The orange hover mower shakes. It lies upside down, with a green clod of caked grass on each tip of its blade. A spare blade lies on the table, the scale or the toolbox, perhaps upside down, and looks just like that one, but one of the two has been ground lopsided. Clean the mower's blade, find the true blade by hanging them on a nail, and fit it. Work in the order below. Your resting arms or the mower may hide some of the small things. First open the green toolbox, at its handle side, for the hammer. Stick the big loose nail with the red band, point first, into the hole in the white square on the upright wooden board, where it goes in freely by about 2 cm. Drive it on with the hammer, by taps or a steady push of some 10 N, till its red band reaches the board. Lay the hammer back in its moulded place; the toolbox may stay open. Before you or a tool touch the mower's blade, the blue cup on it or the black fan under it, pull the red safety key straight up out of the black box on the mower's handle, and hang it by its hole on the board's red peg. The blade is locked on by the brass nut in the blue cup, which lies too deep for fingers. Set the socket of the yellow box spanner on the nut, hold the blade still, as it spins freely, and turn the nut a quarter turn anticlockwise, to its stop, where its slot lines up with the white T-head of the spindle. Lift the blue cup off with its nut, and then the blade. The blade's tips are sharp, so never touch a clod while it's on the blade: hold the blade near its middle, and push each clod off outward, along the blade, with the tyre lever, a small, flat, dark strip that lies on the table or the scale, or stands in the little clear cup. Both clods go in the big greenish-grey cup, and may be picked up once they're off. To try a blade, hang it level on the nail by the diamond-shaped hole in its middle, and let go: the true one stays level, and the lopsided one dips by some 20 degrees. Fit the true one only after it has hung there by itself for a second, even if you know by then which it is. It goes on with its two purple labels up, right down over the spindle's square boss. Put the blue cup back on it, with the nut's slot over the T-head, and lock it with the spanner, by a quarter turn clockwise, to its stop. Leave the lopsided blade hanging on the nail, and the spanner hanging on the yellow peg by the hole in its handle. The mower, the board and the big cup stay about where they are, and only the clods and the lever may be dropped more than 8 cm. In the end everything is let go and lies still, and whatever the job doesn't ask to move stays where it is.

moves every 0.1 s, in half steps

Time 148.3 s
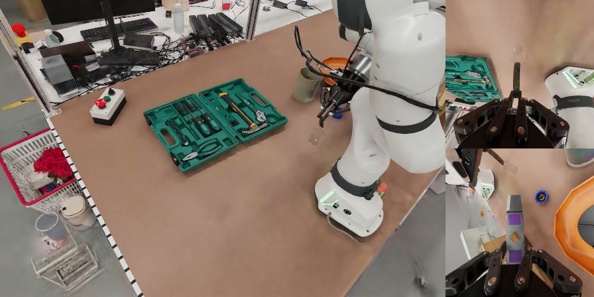C549 R683632476515577438493564577044e771563586 L602648419452579461563500422015e576526367

R557496498473472502490
R553498499473474502490
R555498499474474503490
R556498501474474503490
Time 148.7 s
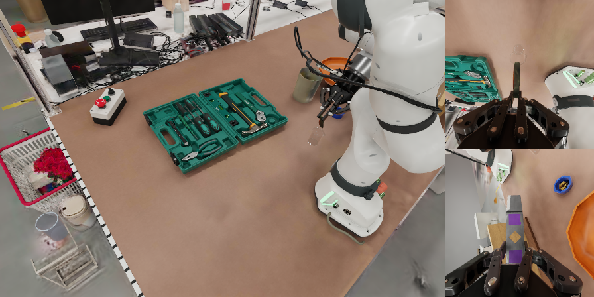C549 R695633476527565429477576560044e774575593 L601648419452579461563500422015e576526367

R556498501473474502490
R556498501470474500490
R555500499470474500490
R556510485470480494490e504542511
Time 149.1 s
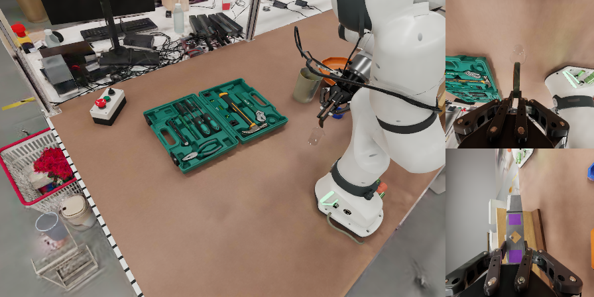C549 R706634476541549423468587539044e776587598 L601648419452579461563500423015e576526367

R553518476472488487490e500532504
R534514477481494490490
R522508479488498490490
R520506480487500488490
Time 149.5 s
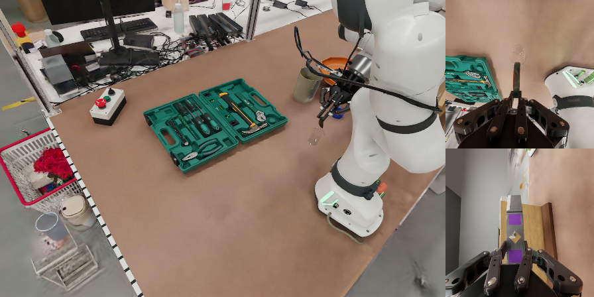C549 R713637472547536420474593526044e776592598 L601648419452579461563500423015e576526367

R526512478486500486490e494500496
R518512480488500490490e494490496
R510504488493500494490 Le491506503
R508498488494500496490 Le491506503
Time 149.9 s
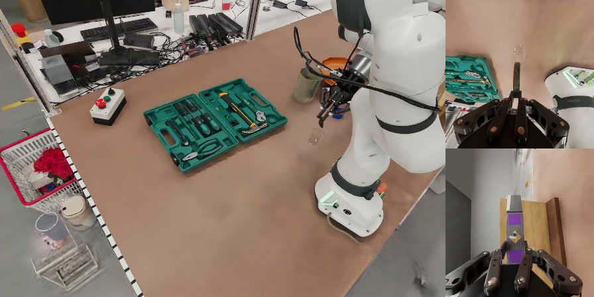C549 R717640469550528418481596520044e774592598 L602648419453579461563500423015e576526367

R511504489493502494490
R511504489492500495490e497490497
R511500489493500494490e493482494
R508500488494500496490
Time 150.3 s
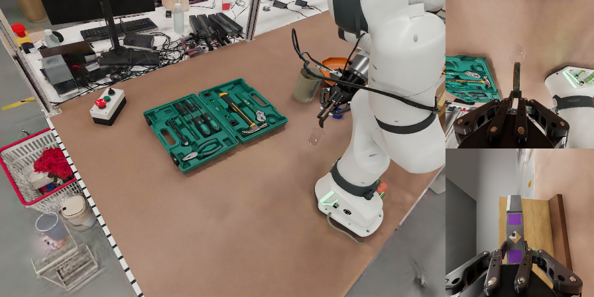C549 R719641467551522417485597517044e774592597 L602648419453579461563500423015e575526367

R505500490495500498490
R505500496
Re499490498
R500492500e499486498
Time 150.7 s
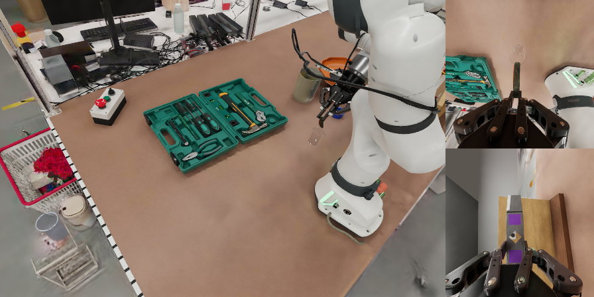C549 R719642466551521416486598515044e773592597 L601648419452579461563500423015e575526368

R502494499
R501496497
R501496497
R501494497
R501494497
R508494486493500494490 L503522501
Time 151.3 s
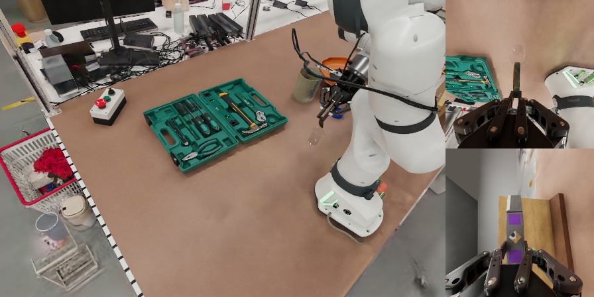C549 R720642466551520416486598515044e773591597 L601649419452579461563500423015e576526369

R515492477490500491490 L503544501
R520494473493500492490 L505562502
R519496476e497484497 L505564502
R520494480e499470496 L505550502
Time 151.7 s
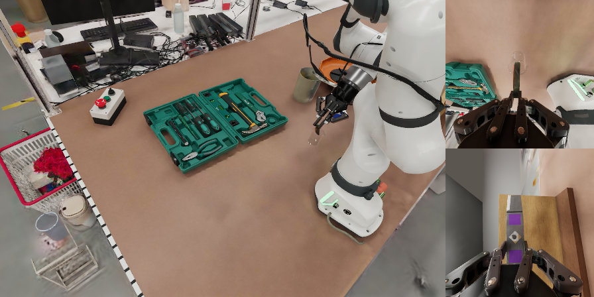C549 R723642462552515416490599512044e772593596 L602660419452579461563500422015e585523375

R522498479 L504538500
R514508486 L507528502
R506518493 L505528502e533496526
R500512500498502501540 L508526504e537496525
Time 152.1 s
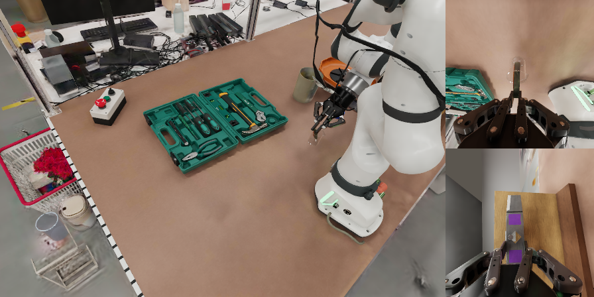C549 R726644460551515416490599512044e771591596 L603666420452579461563500422015e594521380

R499500498498500501540e497490497 L508526504
R501498497500500500540e496484495 L504516500500498500522
R502498499500500500535 L504506499500500500522
R502500499498500501526 L504502499499500498522
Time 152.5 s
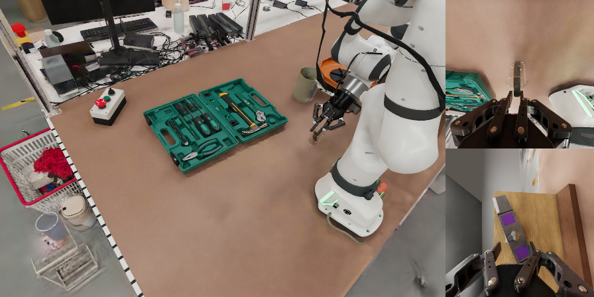C549 R726644459552516416490599512075e771590595 L603668420452579461563501422027e600521383

R502498499498500501517 L501502497499498498513
R502498499497500499508
hold
hold
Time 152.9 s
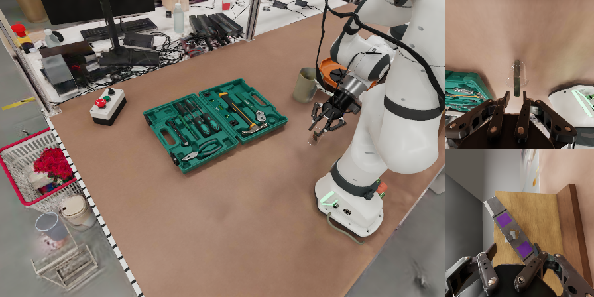C549 R726644459552515416490599512088e771590595 L603668420452579461564501423037e600521383

hold
hold
hold
hold
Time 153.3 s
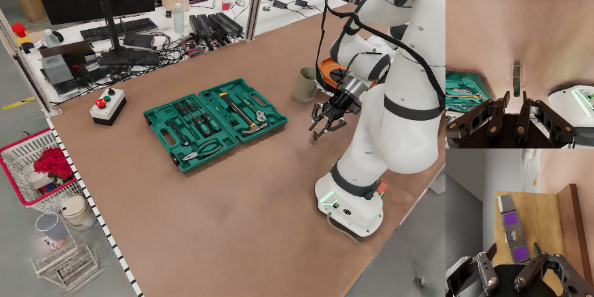C549 R726644459552515416490599511088e771590595 L603669420452579461564500423037e599521383

hold
R493498509 L507482506
R488496519 L516464513
R486494525 L515448522500500500506
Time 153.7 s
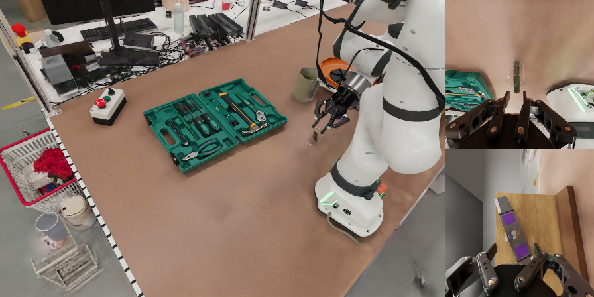C549 R724644462551514415490599511088e772590596 L606664422453579461564500423037e595521382

R488494524 L511448524500500500506
R493498511 L505450526501500502522
L503456526501500502517
L502464523498500501515
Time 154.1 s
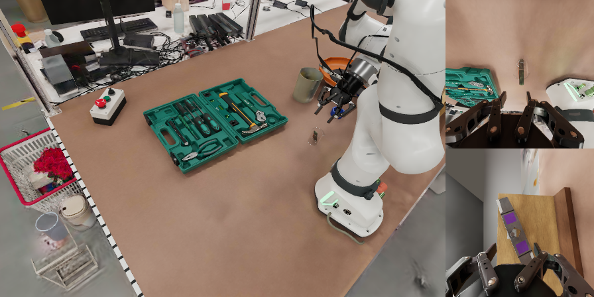C549 R723643464552514416490599510088e772590596 L607655428453579461564500423057e589522379

Re497486497 L502472516498500501506
Re499486496 L500480511e487504499
L501484508500500500511e484504497
L498486507500500500511
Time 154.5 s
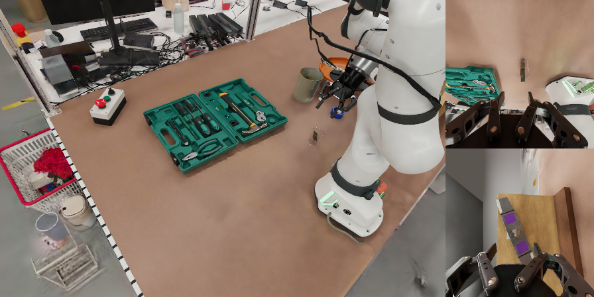C549 R723643464552515416490599511088e772588595 L608651430453579461564500423066e587523379

L497484510500500500509
L497484510
L499486509
L498486507
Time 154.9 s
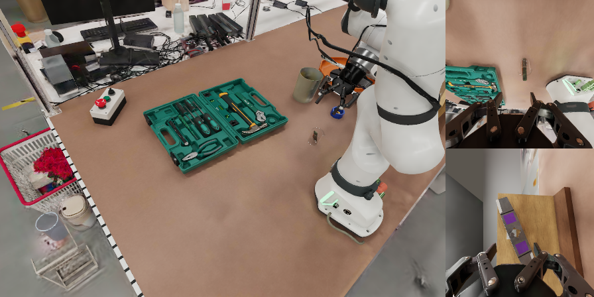C549 R723643464552515416490599511088e772588595 L608649432453579461564500423071e587523379

L500488504
L499492503
hold
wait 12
R485490512507500508500 L522492509501496491500
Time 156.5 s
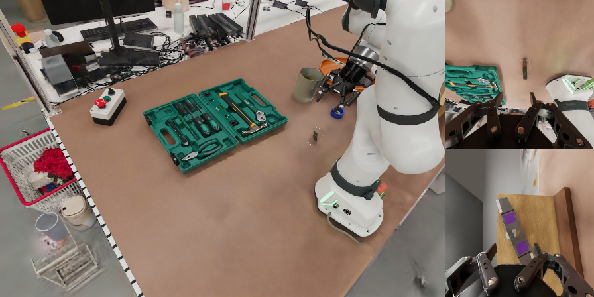C549 R723643464551515416489599511088e772587595 L608647432454579461564499423071e586523379

R471480526514500516500 L542486516500492483500
R459468539521498522500 L558478525500490477500
R460466541523496521500 L562478524500490477500
R467476532516498515500 L555482520501492478500
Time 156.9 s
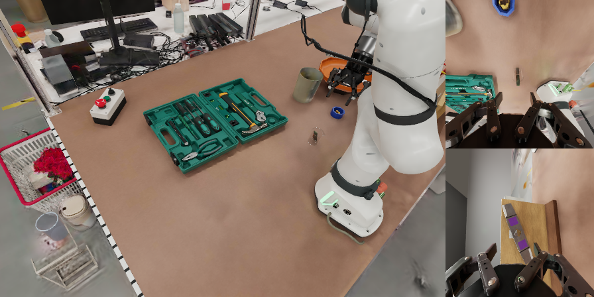C549 R714637471548534419474594524088e775576594 L620643437470586458568489428071e583525380

R475480541518500515500 L550484520501490478506
R478484555521500516500 L555484522500488477506
R479480557520500514500 L553484523501490478505
R496488557517504506500 L549484518499492481500
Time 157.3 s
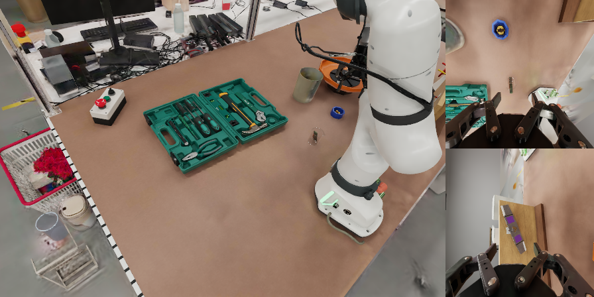C549 R710633482543549424466586537088e780567593 L631639441487589457571478433077e580526381

R510504560516506503500 L549486518499492481500
R519506574516508503500 L553484521501492478500
R514500550511504500500 L533490515500494487500e483512513
R514502544511504500495 L535494513499494485505
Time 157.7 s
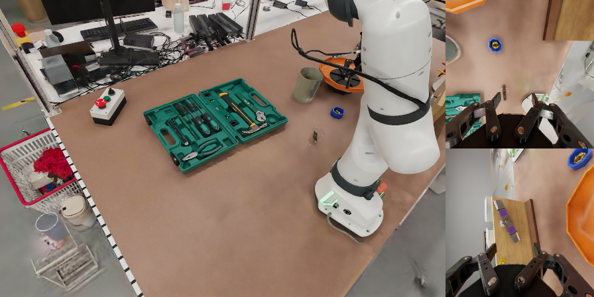C549 R712634494539556427467582546088e790561595 L640636445501590457571469437077e577528383

R514508550513504500495 L545492517499492481505
R517506575515508501495 L555488522501490478500
R518500553511506500500e542468493 L533494513500494487500
R514504544511504500500e534470489 L537496514498494488500
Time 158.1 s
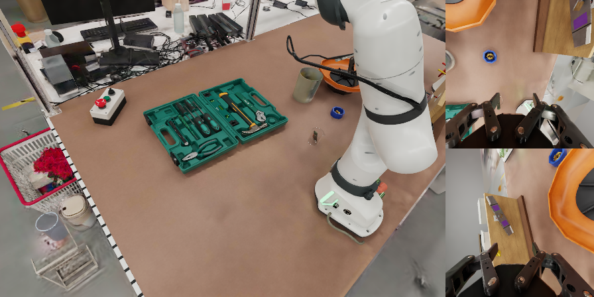C549 R715635506535563430469578554083e799556594 L648633448514589457570460440082e574531386

R514508548513506500500 L547494519497490482500
R516506571515508501500 L556492524498490477500
R518502553509506501500 L533498515499494485500
R517502545511504500495 L535500515497494486500
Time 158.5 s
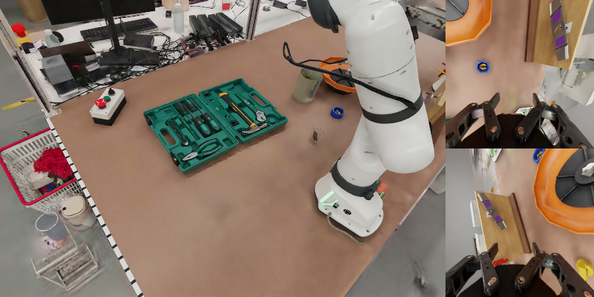C549 R718636518531568434471573562083e807551593 L657632452528586457567450445082e572534390

R513506551515504499495 L547500519498492484500
R518506572516508498495 L558500523497492480500
R517502551508506499500 L535502515497494486500
R515504546509504501500 L536502516497494486500
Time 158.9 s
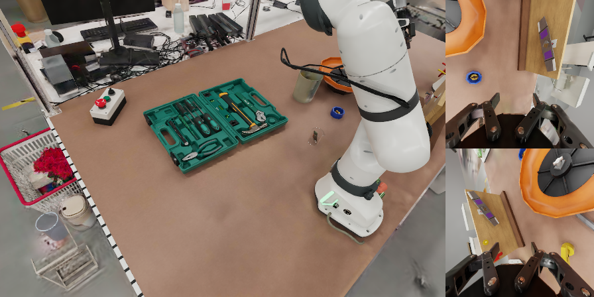C549 R721637529529574439475568569078e814548590 L666631455540581457563441449082e570538395

R513506553513504501500 L546504519497492482500
R516504573517508500500 L560506523496492478500
R516502549510506498500 L540508515497494486500
R514504544510504498500 L536504516497494486500
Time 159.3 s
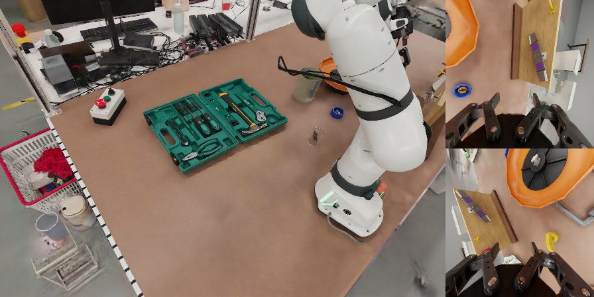C549 R723638541526579444478561576078e820545588 L676631459552574458558433454082e568543401

R513506553513504500500 L544504520496492482500
R519504574515508501500 L558508523494492479500
R517500551509506501500 L540510515497494486500
R514504544511504500493 L538504516497494486500
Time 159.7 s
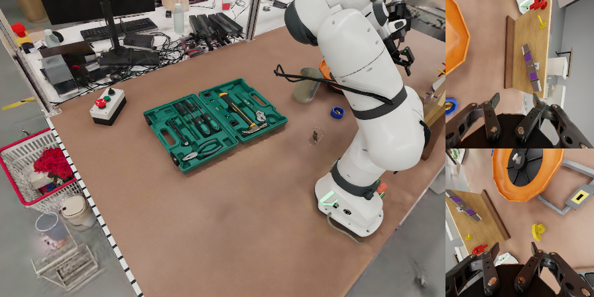C549 R726639553522583449482555582077e825543585 L685632463563566459551425459082e567550407

R513506553515504499493 L544502520496492484500
R516504573516508498495 L558508523496492478500
R514502550508506499500 L542510514497494486500
R512504544508504499500 L535508508493494488500
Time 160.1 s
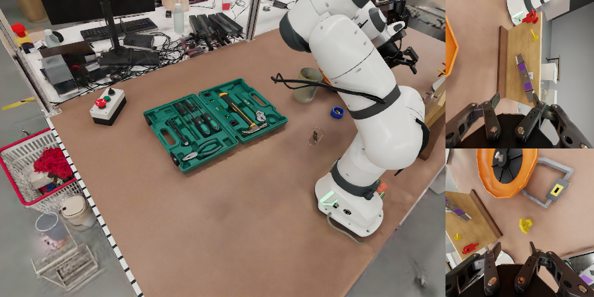C549 R729640564521587456486547587070e828541582 L694632466573556460543418463082e566557413

R514506555513506500500e508482480 L539508507489492487500
R519506574517508500500e514480474 L554512508487490483500
R514504550511504500500 L538514505492494490500e508528527
R513508540511504500500 L521510494488496496500
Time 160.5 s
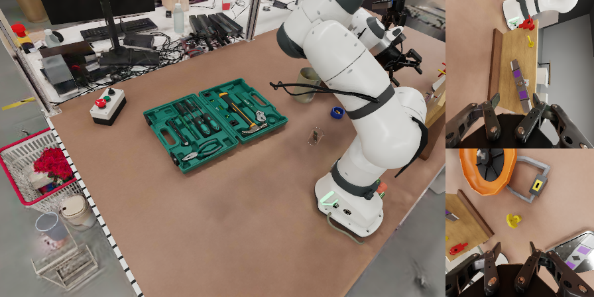C549 R732641576518591463490539591070e831538579 L702634467579546460537411472082e566564418

R515514552513506501500 L515510484482494498500
R524518570515510501500 L523518476478494498500
R519512546509506501500 L522516483485496499500
R515516541509506501495 L519514487485496499500
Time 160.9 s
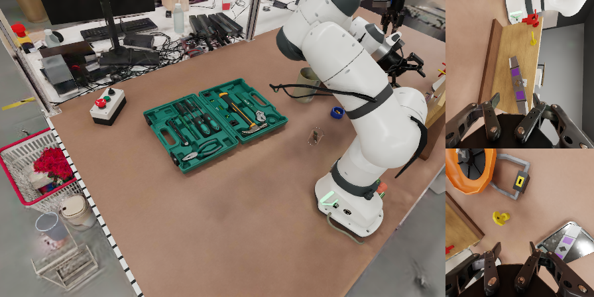C549 R736644587515594469495532595070e834537577 L705635463581540458537408485082e566566420

R520522548511508502495 L517512483481494501500
R530530563514510503495 L521518475478494499500
R522520541510506503500 L515516484485496499500
R518522536509504501500 L516512486485496499500
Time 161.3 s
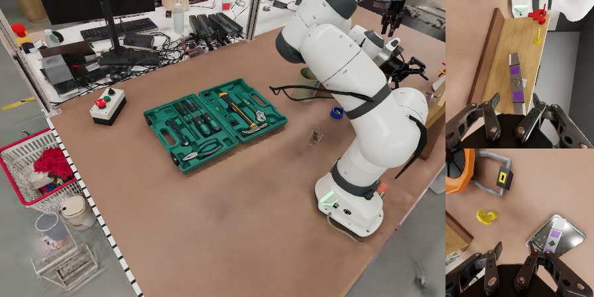C549 R741649597512596476500524597065e837537575 L708637459583533456537407499082e567569421

R523528545511508502500 L516514481481496501500
R532540558514510503500 L521518475478496499500
R524528536510506503500 L515514484487496500500
R520526531510506503500 L511510489491496499500
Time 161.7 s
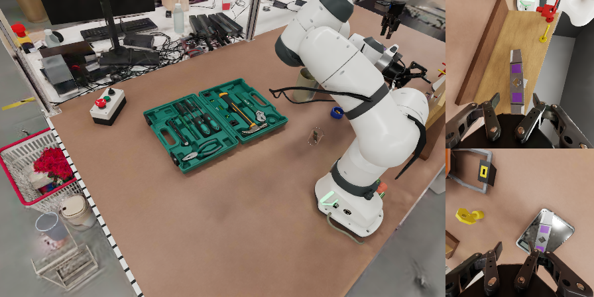C549 R746655606508598483505517598065e839537574 L712639456585527454536407511082e567573423

R522530541511508502500 L508508488490496502500
R537544554512510504500 L511512485487496500500
R525532533508508504500 L509512490492498501500
R520526531510506503500 L507508495
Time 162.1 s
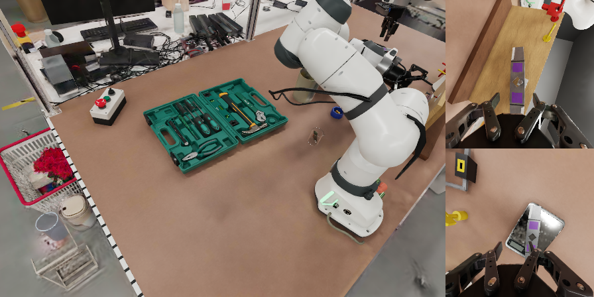C549 R751662615505599489511510599065e841537573 L713640454585524454536408518082e567574424

R520526535511508502500 L502504499
R525532540510508503500 L502504499
R520528531507506502500 L501504497
R512518521504504500500 L501504497
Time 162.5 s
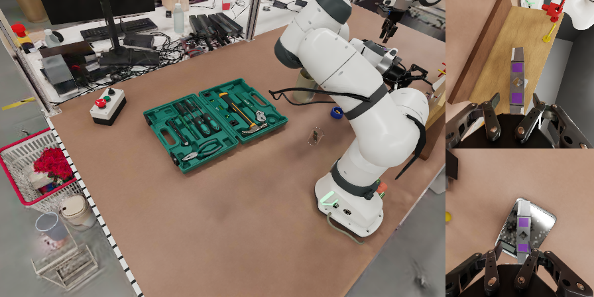C549 R756667621502600495516505599065e842537574 L713640454585524454536408518082e567574424

R509514518504502500500 L501504497
R509510518504502500500 L501504497
R508510516504504500500 L501506497
R507508512 L502504499
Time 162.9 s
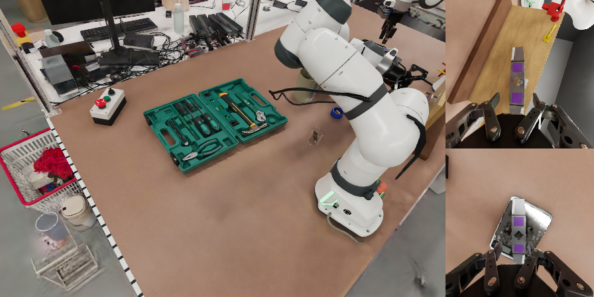C549 R757670624501600497518503598065e842538574 L713640454585524454536408518082e567574424

R507508512504502500500 L500504500
R507508514e490494497
R509510512504502500500
R505506509
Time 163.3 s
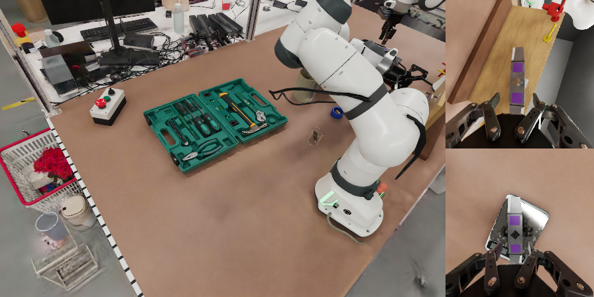C549 R759671626500600499519501598065e841538574 L713640454585525454536408518082e567574424

R501502504
hold
hold
hold
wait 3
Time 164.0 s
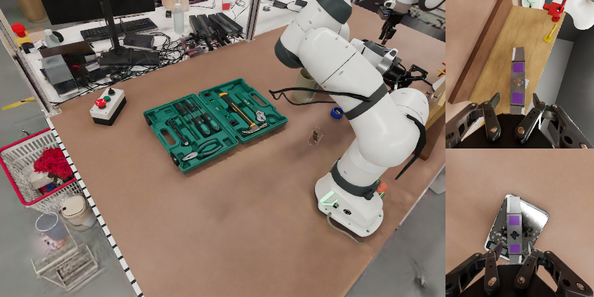C549 R759672626500600500519500598065e840538574 L713641454585525454536408518082e568574424

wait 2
R499514498500500500493 L517504494
R499526496500500500493 L530506489502500499500
R499524496500500500495 L529504491
R497518497501500502493 L518502496
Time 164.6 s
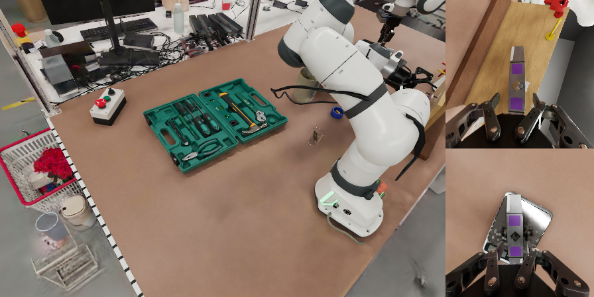C549 R759675626501600500519500598057e839539576 L718642452585526454537408517082e570575426

R499516498501500502493 L507500497
R499522496498500501495 L512502493
R499516496 L513502495
R496506501 L506500498499500498460
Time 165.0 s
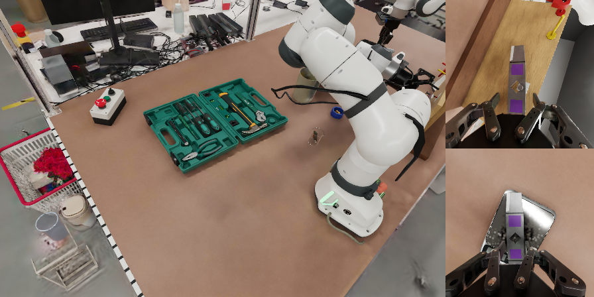C549 R759679625501600499519501598051e839540578 L720643451585526454537408517081e571576427

L501498502499500498460
L498496501499500498460
L500496500499500498460
L500496500499500498460
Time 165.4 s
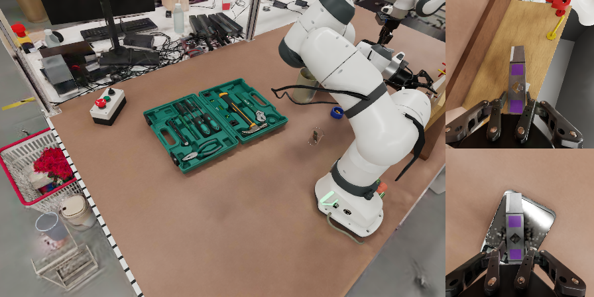C549 R759679625501600499519501598051e839540578 L720643451585526454537408517048e571576427

L500496500499500498460
L500498500499500498460
L499498498499500498460
L500498500499500498460
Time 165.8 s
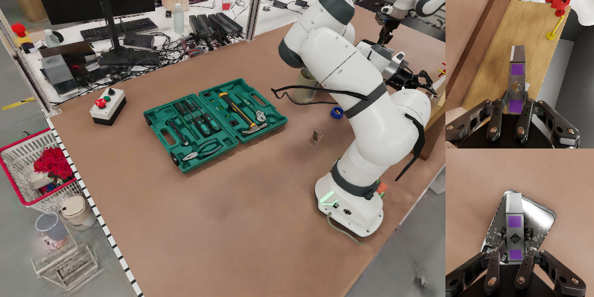C549 R759679625501600499519501598051e839540578 L720642451585525454536408517044e571576427

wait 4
L500492500
L503486501
L504482505
L504482505
L501490502
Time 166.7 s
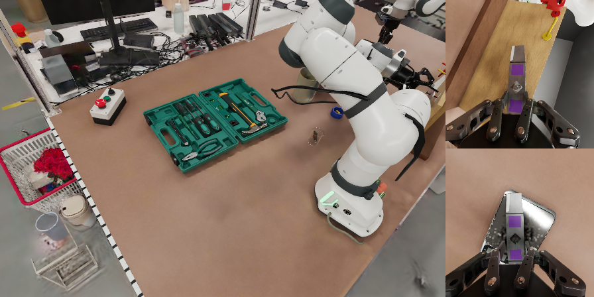C549 R759679625501600499519501598051e839540578 L720640452586525454535408517044e571575427

L500494500
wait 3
R500502500
R500506500
R500508500
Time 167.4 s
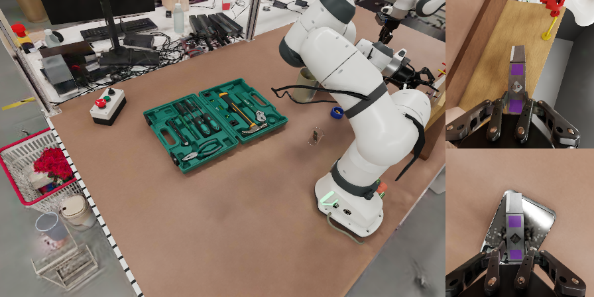C549 R759679625501600499519501598051e839541579 L720639452585525454536408517044e571575427

R500510500
R498506501
R499504503
R499504503
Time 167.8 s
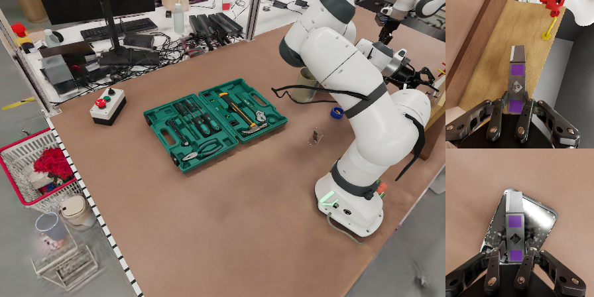C549 R759680625501600499519501598051e839541579 L720639452585525454536408517044e571575427

R499506503
R498506501
R498506501
R499504503
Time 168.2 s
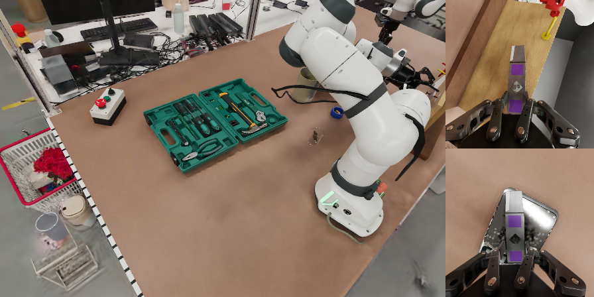C549 R759681625501600499519501598051e839542580 L720639452585525454536408517044e571575427

R499506503
R499508503
R500500500
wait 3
L487500511
R499498498 L474500522
R499498498500500500460 L461500534
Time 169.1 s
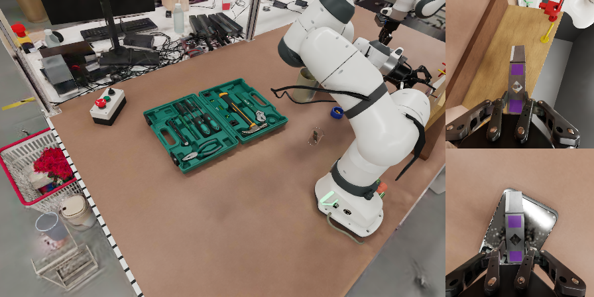C549 R759681625501600499519501598050e839542580 L717639455586525455536408517044e570574426

R500498500500500500460 L461502534
R500500500500500500460 L470502528514504497490
R500502500500500500460 L477500524526506497490
R500502500500500500460 L480498520533508496490
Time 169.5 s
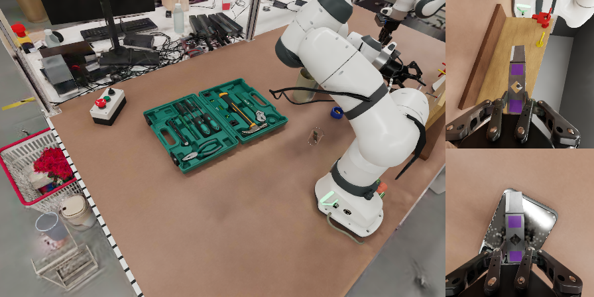C549 R759680625501600499519501598044e839541579 L711639461585528455534406504044e567574424

R500502500500500500460 L477496519537508495490
R500478500 L477496519536508493490
R500454500 L477496519536506493490
R503436501 L477496517537506495490
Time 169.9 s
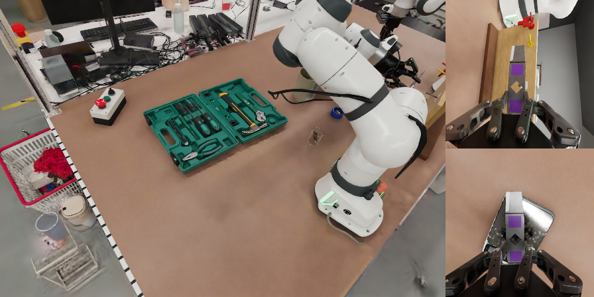C549 R759675625500600499519501598044e840539577 L706638465584536459529407477044e564571420

R502440499 L476496515537506495490
R499470498 L457494499532504499490
R502490499 L441492484529502504490
L449494478521502505490
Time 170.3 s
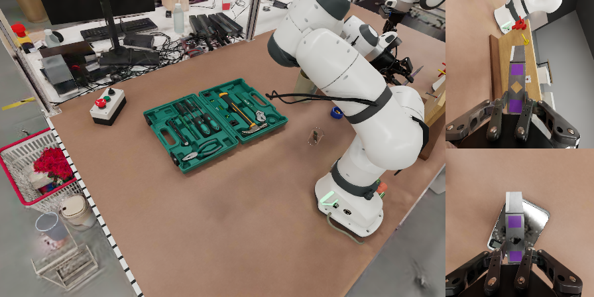C549 R759670625501600499519501598044e841536572 L696636464583545466528415456044e559567413

L456492474509498507490
R497498503 L460494468505498507490
R497498503 L444492459506498511490
L455490472505498507490
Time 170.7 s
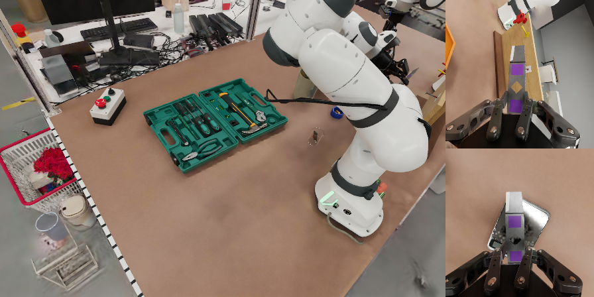C549 R759670625501600499519501598044e841536572 L687635457580551469533418453044e554560401

L460492472503498507490
L460492468503498507490
L443492457504496511490
L453492471503496507490
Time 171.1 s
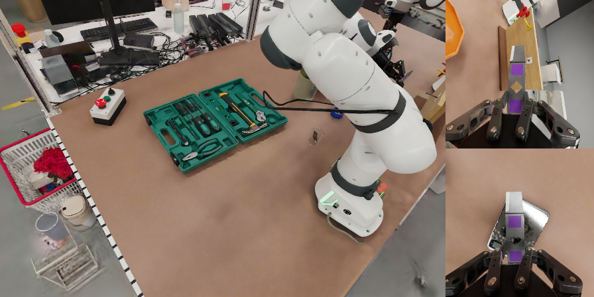C549 R759669625500600499519501598044e841536572 L677633450578556471539421452044e550554388

L460492472502498506490
L460490468503498507490
L444488459504496511490e494474408
L455492470505498507490e496480427
